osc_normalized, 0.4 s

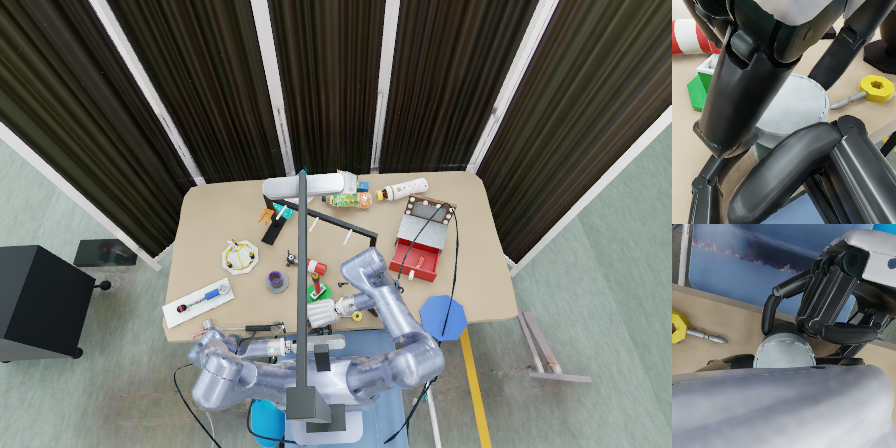R 216 5 59, 0 0 -100, -27 96 0, 52, tips -13 86 138, -25 124 153, -27 73 96, -43 81 86, -57 79 69. L 211 11 24, 77 -45 -46, -51 -86 0, 49, tips 23 81 130, 44 120 146, 37 72 85, 53 78 76, 67 77 62. Camera -114 -38 1331, 48 -2 -88, -6 -100 -1

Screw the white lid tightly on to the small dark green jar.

[-0.003, 0.002, 0.001, 0.005, -0.002, -0.292, 0.96, 0.000, 0.000, 0.000, 0.000, 0.000, 0.000, 0.000, 0.000, 0.000, 0.000, 0.000, 0.000, 0.000, 0.000, 0.000, 0.000, 0.000, 0.002, -0.003, -0.001, -0.002, 1.00, 0.000, 0.000, 0.000, 0.000, 0.000, 0.000, 0.000, 0.000, 0.000, 0.000, 0.000, 0.000, 0.000, 0.000, 0.000]
